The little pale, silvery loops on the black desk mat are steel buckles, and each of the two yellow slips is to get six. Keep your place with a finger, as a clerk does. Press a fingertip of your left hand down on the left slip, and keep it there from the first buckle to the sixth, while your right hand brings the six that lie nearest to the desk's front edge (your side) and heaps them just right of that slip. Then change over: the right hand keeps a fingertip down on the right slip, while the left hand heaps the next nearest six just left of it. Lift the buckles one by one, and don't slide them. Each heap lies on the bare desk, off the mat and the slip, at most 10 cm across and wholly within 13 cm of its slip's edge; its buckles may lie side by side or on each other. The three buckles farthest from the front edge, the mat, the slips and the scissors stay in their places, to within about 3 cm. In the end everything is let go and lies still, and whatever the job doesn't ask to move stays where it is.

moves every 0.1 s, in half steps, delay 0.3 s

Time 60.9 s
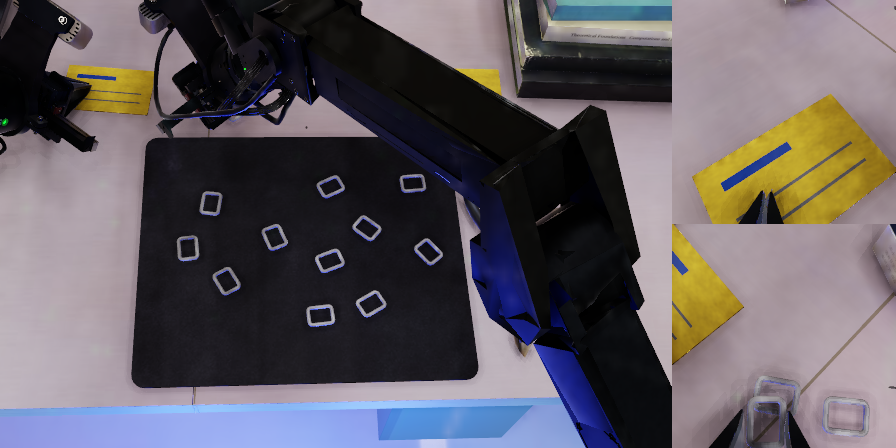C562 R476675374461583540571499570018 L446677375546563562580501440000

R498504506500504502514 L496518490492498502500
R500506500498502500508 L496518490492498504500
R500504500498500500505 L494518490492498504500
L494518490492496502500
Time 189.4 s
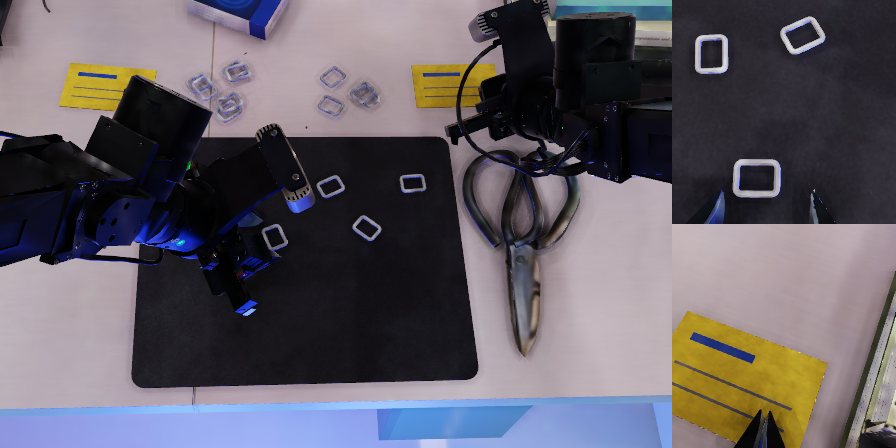C562 R548676378469569566591499542000 L493674332555580523541498409039

R503518486492502498500 L506486508
R503518488492502500500 L504486510
R503518488492502500500 L504486510
R503518486492502498500 L506486508
R503518488492500498500 L506486508
R503518488492500498500 L504486508
R503518486492502498500 L504486510
R503518488492502500500 L504486510
R503518488492502500500 L507490512
R503518488492502498500 L509496514
R503518488492500498500 L509498516
R503518488492500498500 L507502514
R503518486492502498500 L507504514502502496500
R503518486492502500500 L507504514
R503518488492502498500 L506500510
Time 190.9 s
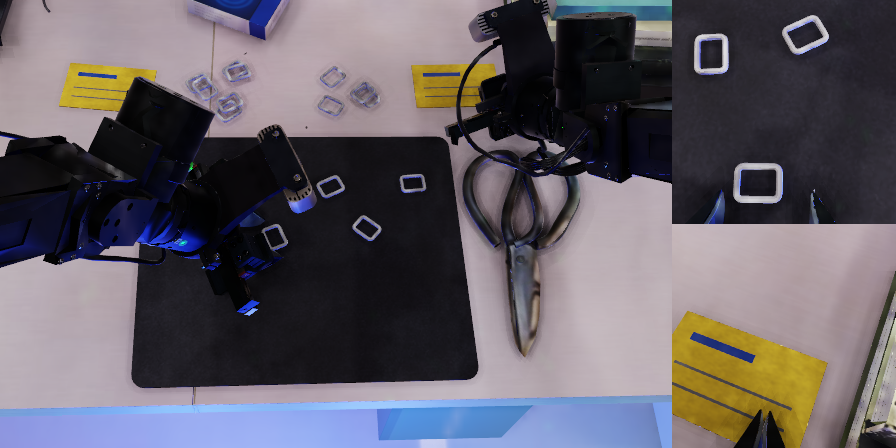C562 R548676378469569566591500542000 L494676333555580523541498409039

R503518488492502498500 L504500508
R503518488492502498500 L500500500500500500500
R503518488492502498500
R503518488492500498500
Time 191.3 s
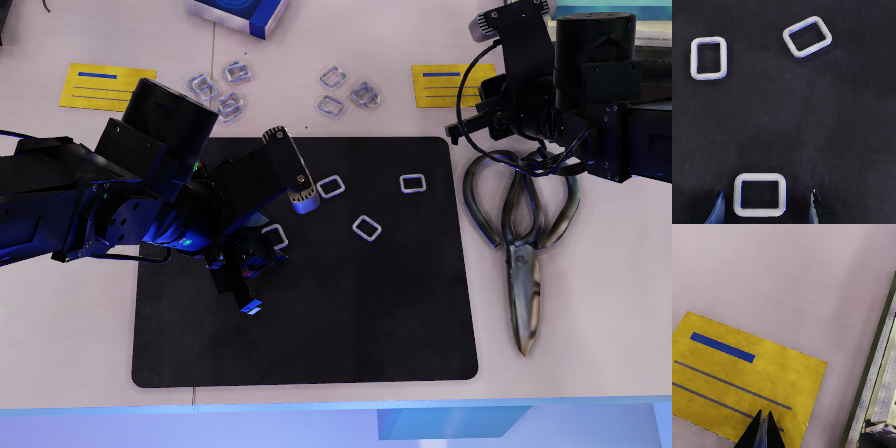C562 R548676378469569566591499542000 L495677333556580523540499408039

R503518486492500498500 L496500502
R503518486492502498500 L496500504500498500461
R503518488492502500500 L498502502500498500461
R503518488492502500500 L500500500500500500475
R503518488492502498500 L500500500500500500477
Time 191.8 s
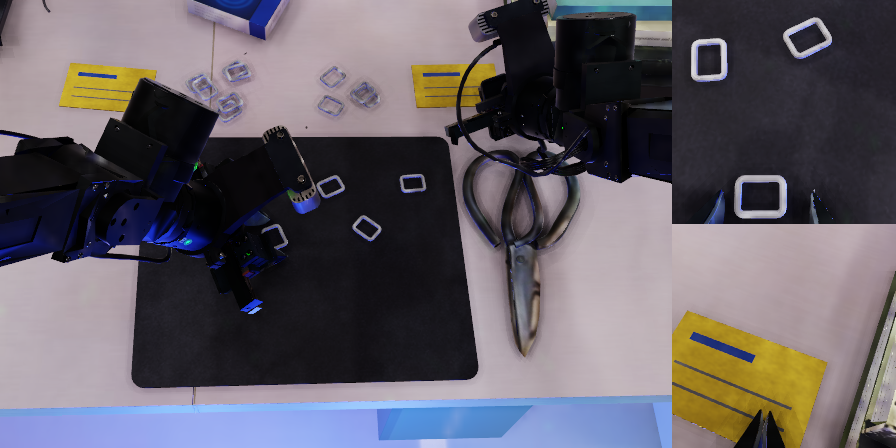C562 R548676378469569566591499542000 L494677334555580524540499409025

R503518488492500498500 L500500500500500500477
R503518488492500498500 L498500502500500500477
R503518486492502498500
R503518486492502500500 L500500500
R503518488492502500500
R503518488492502498500
R503518488492500498500
R503518488492500498500
R503518486492502498500
R503518488492502500500
R503518488492502500500 L500488500
R503518488492502498500 L498476500
R503518488492500498500 L505462520500492498490
R503518488492500498500 L514450547504484496490
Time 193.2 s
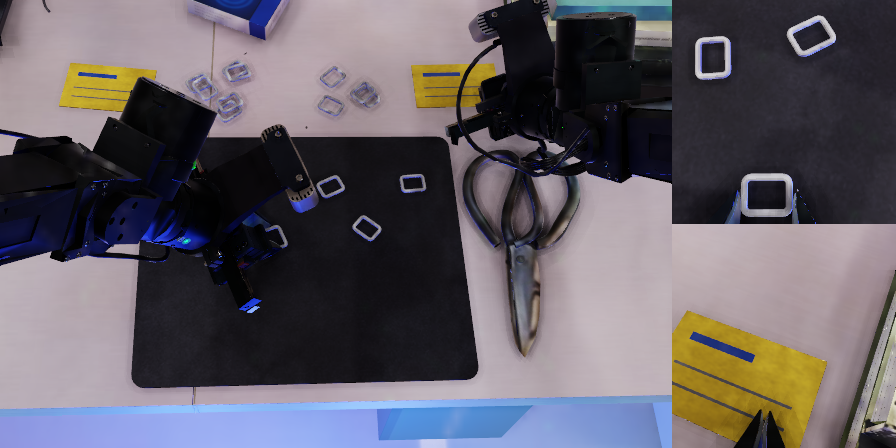C562 R548676378469569566591500542000 L494677334555580523540499409024

R503518486492502498500 L521458569504482496490
R503518486492502500500 L520476575502484498490
R503518488492502498500 L519488569500486500490
R503518488492502498500 L519490571502486498490
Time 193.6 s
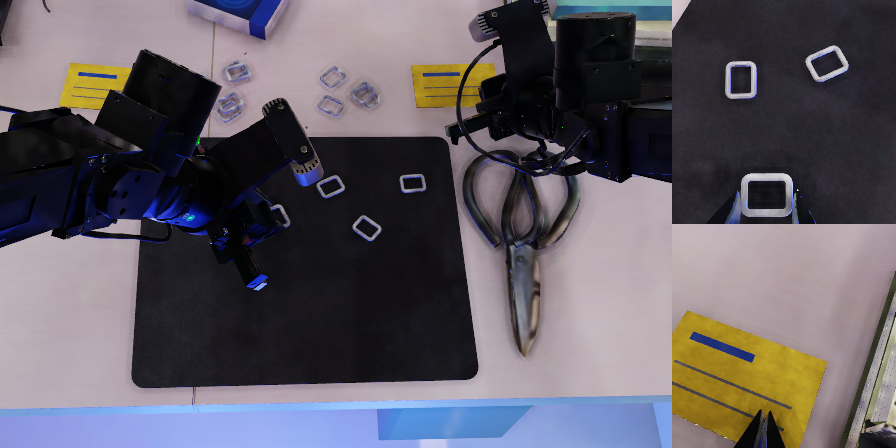C562 R548676378469569566591500542000 L497670342553580527547499412024

R503518488492502498500 L520490575502486498490
R503518488492502498500 L519492573502488498490
R503518488492500498500 L519494573502488498490
R503518488492502498500 L520496575502486498490
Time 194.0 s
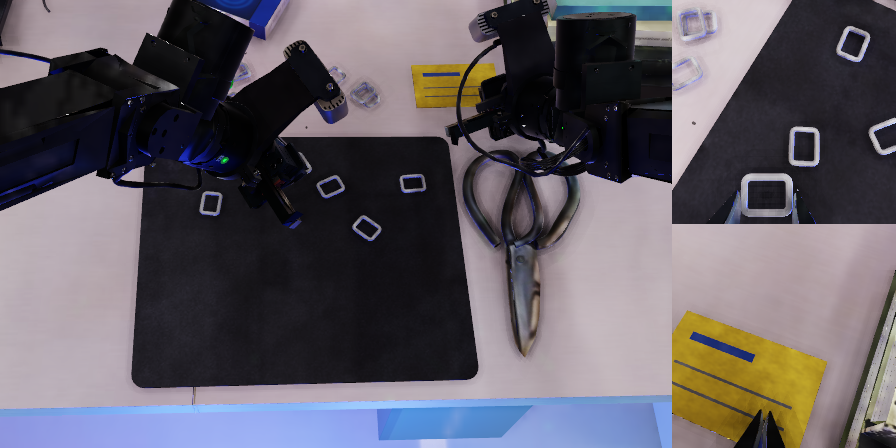C562 R548676378469569566591499542000 L500670353551580531553499415024

R503518486492502500500 L519496571502486498490
R503518486492502500500 L517502567502486498490
R503518488492500498500 L515504563502488498490
R503518488492500498500 L513504555502490498490
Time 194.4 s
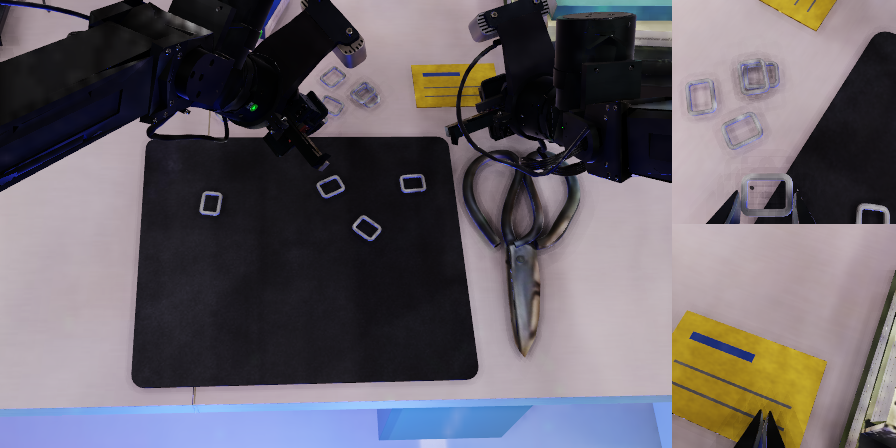C562 R548676378469569566591499542000 L504671368548580535560499420024

R503518488492502498500 L512500543502492498490
R503518486492502500500 L508496532502492498490
R503518488492502500500 L505502524504492498490
R503518488492502498500 L505506520504492496490
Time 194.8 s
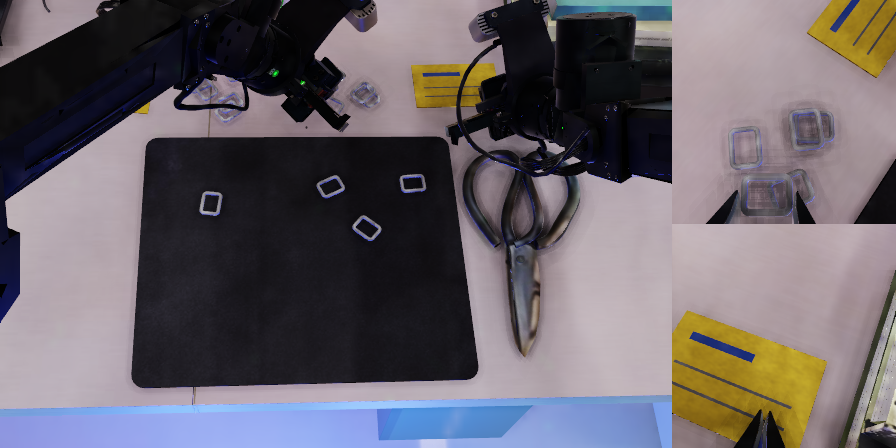C562 R548676378469569566591499542000 L506673377546581538565499424024

R503518486492500498500 L507504520504494496490
R503518488492500498500 L509500520506494496490
R503518488492502498500 L509498520506494496490
R503518486492502500500 L509498520506494496490
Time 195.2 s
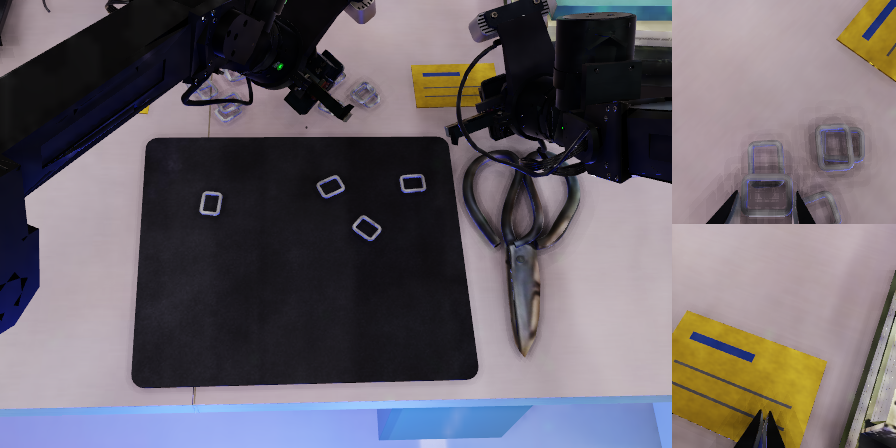C562 R548676378469569566591499542000 L505676379544581539568498427024

R503518488492502500500 L509498518506494496490
R503518488492502498500 L507500512504496498514
R503518488492500498500 L506500508504498498508
R503518488492500498500 L504500504502498498505
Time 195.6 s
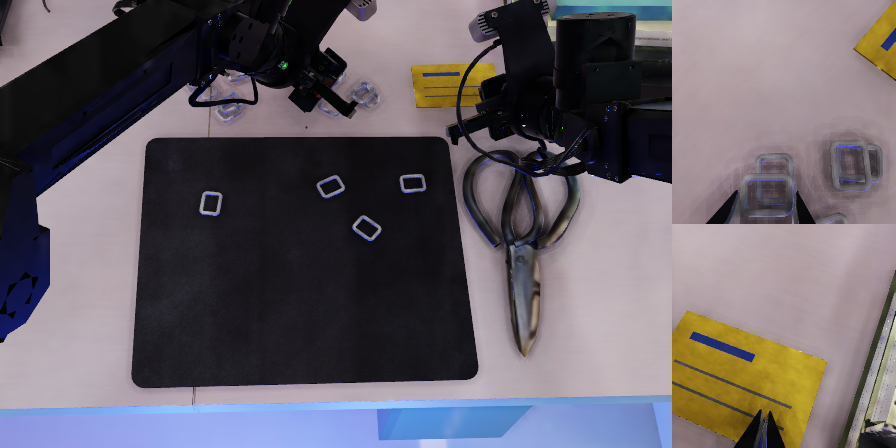C562 R548676378469569566591499542000 L506677382543580542570499429024

R503518488492502498500 L504498504
R503518486492502500500 L504494506
R503518486492502500500 L506494506
R503518488492500498500 L506494506
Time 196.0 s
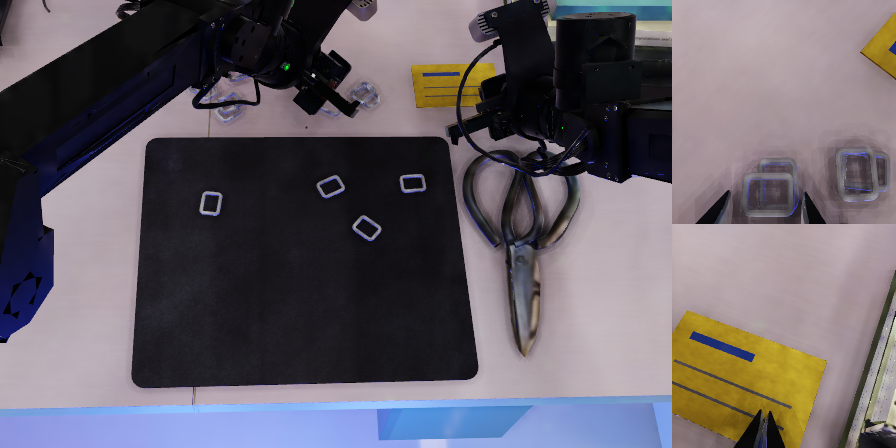C562 R548676378469569566591499542000 L506678382543580542571499429032

R503518488492500498500 L504494506
R503518486492502498500 L504494504
R503518488492502500500 L504494504
R503518488492502498500 L504494504
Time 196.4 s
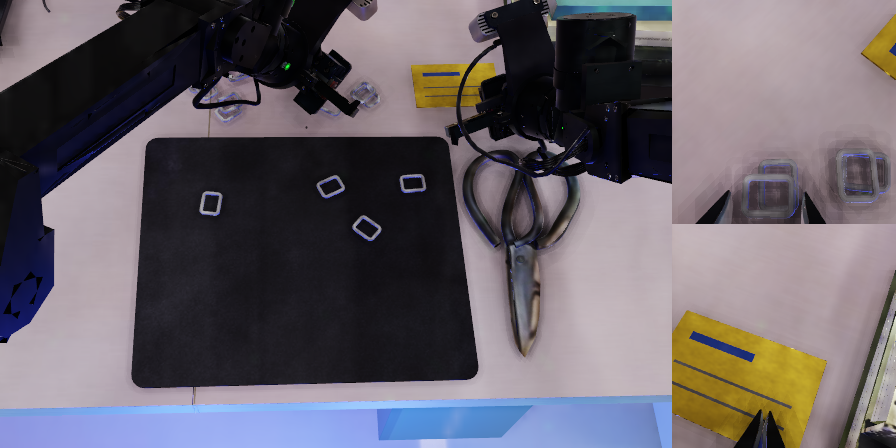C562 R548676378469569566591499542000 L506678382543580542571499429032

R503518488492502498500 L504494504
R503518488492502498500 L504494504
R503518488492502498500 L504494504
R503518488492500498500 L504494504
R503518488492500498500 L504494504
R503518486492502500500 L504494504
R503518488492502500500 L504494504
R503518488492502498500 L504494504
R503518488492500498500 L504494504
R503518488492500498500 L504494504
R503518486492502498500 L504494504
R503518486492502498500 L504494504
R503518488492502500500 L504496502
R503518488492502498500 L502496502
R503518488492502498500 L502496502
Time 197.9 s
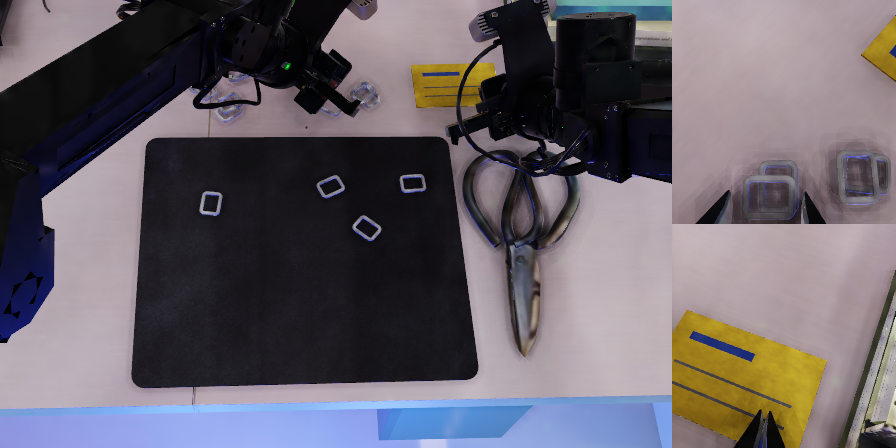C562 R548676378469569566591499542000 L506678382543580542571499430032

R503518488492502498500 L502496504
R503518488492502498500 L502496504
R503518488492500498500 L500488502
R503518488492500498500 L500478502
R503518486492502500500 L505464476502496500509
R503518488492502500500 L510452452502492500509
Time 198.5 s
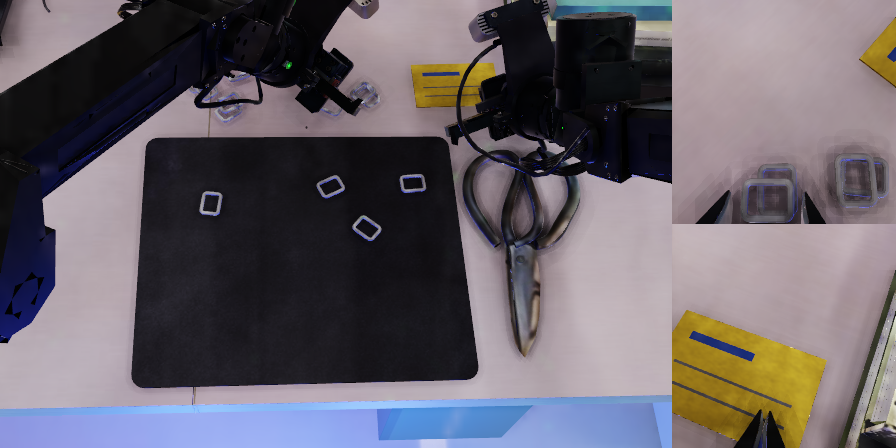C562 R548676378469569566591499542000 L507677382543580542571499430032

R503518488492502498500 L517456437504492498505
R503518488492500498500 L521466435506492496500
R503518488492500498500 L515480435506492496500
R503518486492502500500 L508484460504492496500
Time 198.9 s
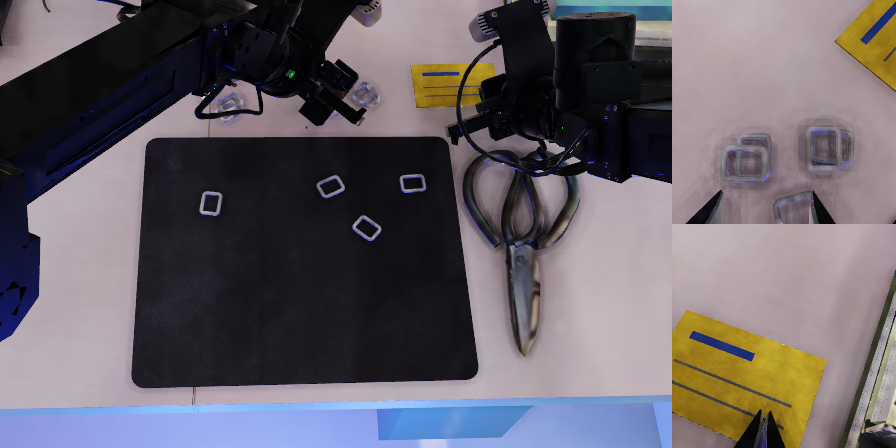C562 R548676378469569566591499542000 L508672371540581543573499432039

R503518486492502500500 L510482462504492496500
R503518488492502498500 L510486448506492496500
R503518488492500498500 L511488434504492498500
R503518488492500498500 L516486457504494496500
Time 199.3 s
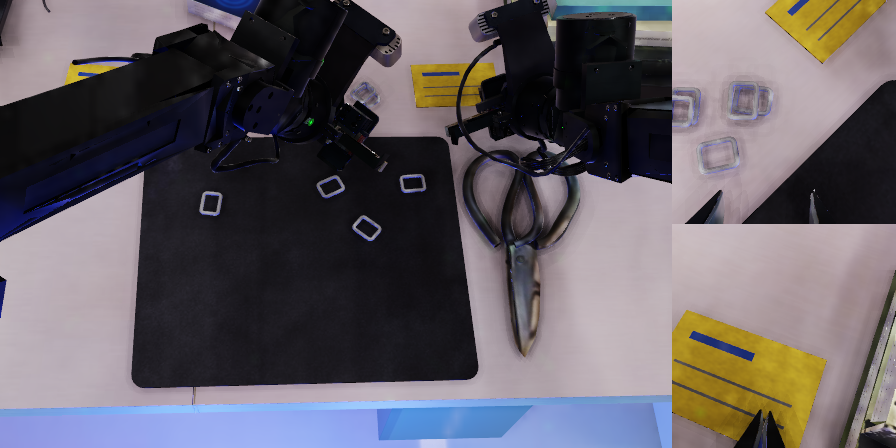C562 R548676378469569566591499542000 L510672360538581545576500435039

R503518486492502498500 L512488463504492496500
R503518486492502500500 L508492458504492498500
R503518488492502498500 L504494458504492498500
R503518488492502498500 L510490468504494496500
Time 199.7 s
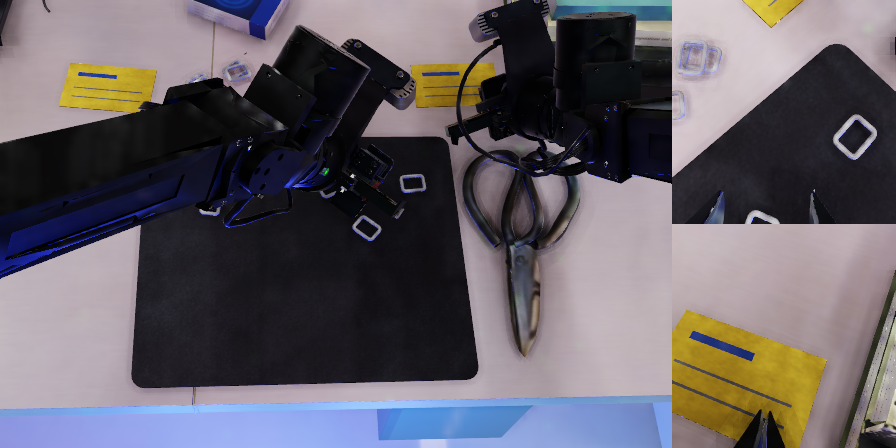C562 R548676378469569566591500542000 L513671350538580546578499437039

R503518488492502498500 L507492478504496496500
R503518488492502498500 L503494484504496498500
R503518486492502498500 L503494484
R503518488492500498500 L505492484
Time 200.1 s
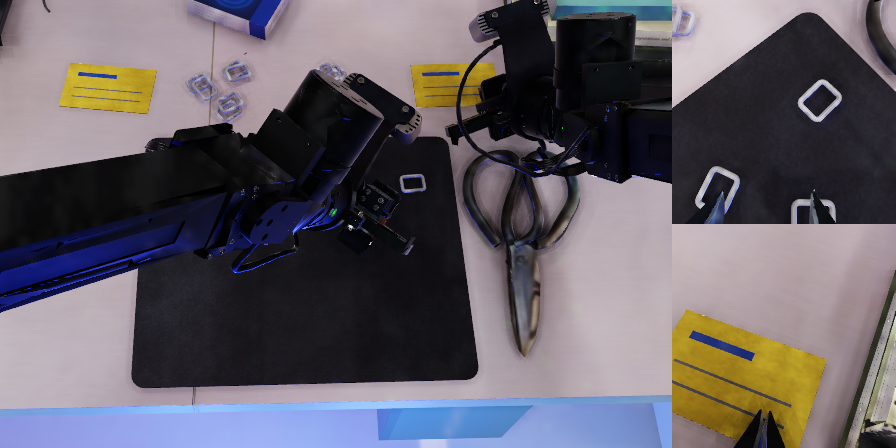C562 R548676378469569566591499542000 L513672342536580548580500440039

R503518488492500498500 L503492488
R503518486492502500500 L502492494
R503518486492502500500 L502496494
R503518488492502498500 L502500494
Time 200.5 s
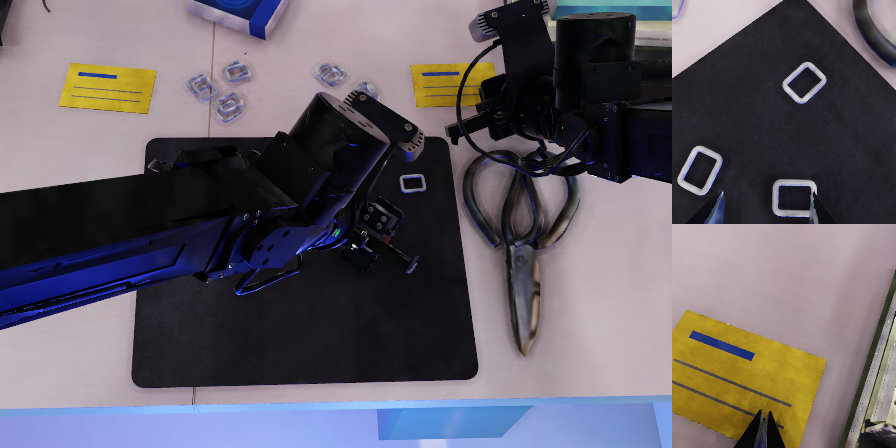C562 R548676378470569566591499542000 L514672339535580548580500440039

R503518488492500498500 L502500494
R503518486492500498500 L500496498
R503518488492502500500 L500492502
R503518488492502500500 L500490504
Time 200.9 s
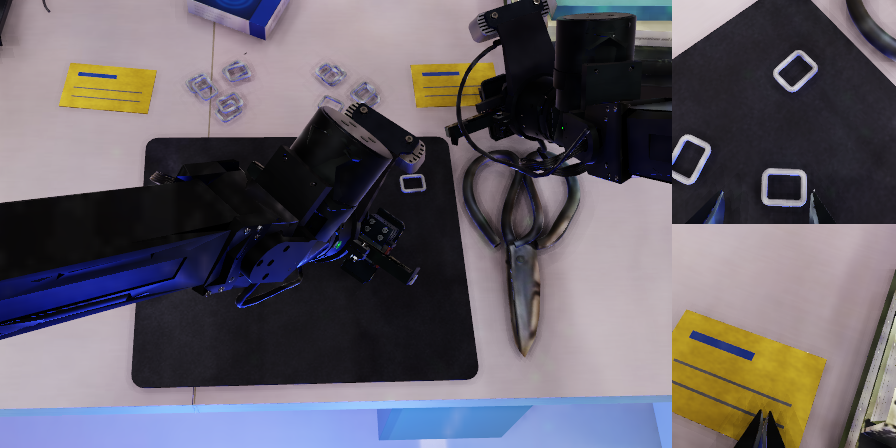C562 R548676378469569566591499542000 L514674337535580548580501440039

R503518488492502498500 L500490504
R503518488492500498500 L500490504
R503518488492500498500 L500490504
R503518488492502498500 L500492504
R503518488492502500500 L500490504
R503518488492502500500 L500490504
R503518488492502498500 L500490504
R503518488492500498500 L500492504
R503518488492500498500 L500492504
R503518486492502498500 L500494504
R503518486492502500500 L500494502
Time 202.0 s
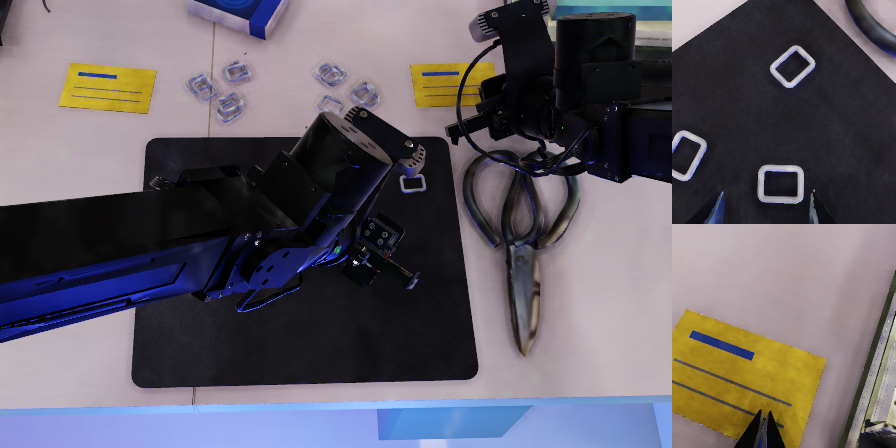C562 R548676378469569566591499542000 L514673337536580548580501440039

R503518488492502500500 L500494502
R503518488492502498500 L500496502
R503518488492500498500 L500496502
R503518488492500498500 L500494502
R503518486492502498500 L500494502
R503518488492502500500 L500496502
R503518488492502498500 L500496502
R503518488492502498500 L500494502
R503518486492502498500 L500494502
R503518486492502498500 L500496502
R503518488492502498500 L500496502
R503518488492500498500 L504500504
R503518488492500498500 L508504504502502498500
R503518486492502498500 L510508504
R503518488492502500500 L508512504502504498500
R503518488492502500500 L508514502
R503518488492500498500 L506514502500504500500
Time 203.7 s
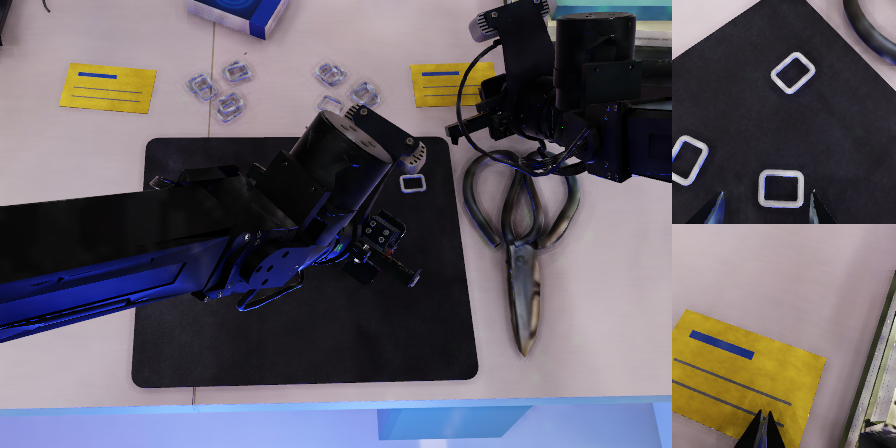C562 R548676378469569566591499542000 L515674338536579549580500440039

R503518488492500498500 L502516500
R503518488492502498500 L502514500
R503518488492502500500 L500510502
R503518488492502500500 L500510500
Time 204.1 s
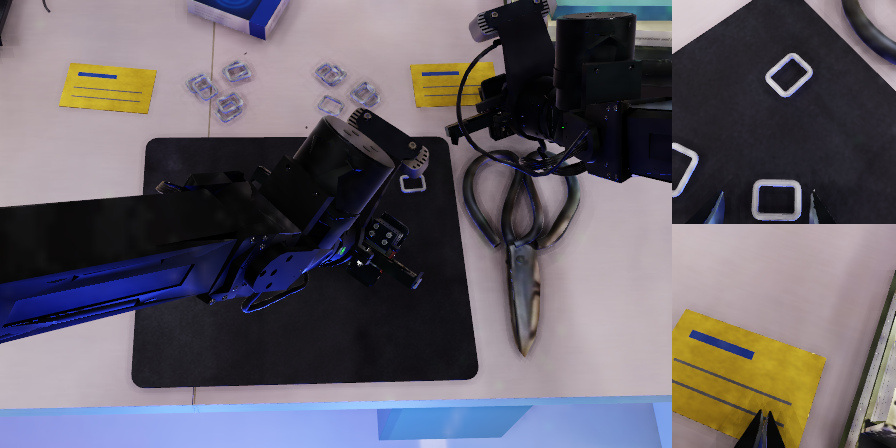C562 R548676378469569566591500542000 L516676338537579549580500439039

R503518488492502498500 L500510500
R503518488492500498500 L498512498
R503518488492500498500 L498512498
R503518486492502498500 L500500500500500500500
